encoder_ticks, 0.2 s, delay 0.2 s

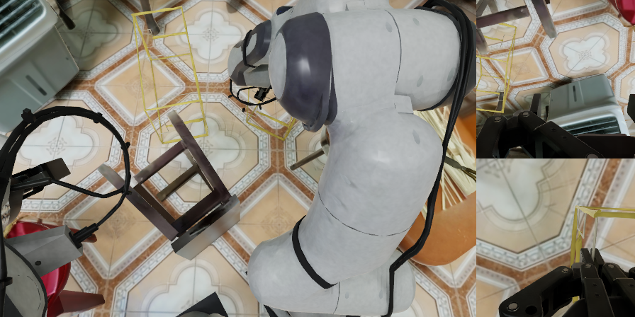R joints -34 25 8 -129 7 156 113, 503 -369 216, 8 9 -99, 54 -84 -3, 5. L joints 1 -64 7 -160 5 126 5, 353 190 607, 51 0 -86, 4 100 2, 88. Camera 66 -17 1058, 32 -19 -93, -52 -86 0
1666,2337,2142,584,2130,3824,3336,5,2055,1322,2131,233,2104,3487,2107,88

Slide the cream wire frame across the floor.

1611,2259,2218,475,2141,3823,3137,0,2055,1322,2131,233,2104,3487,2107,88
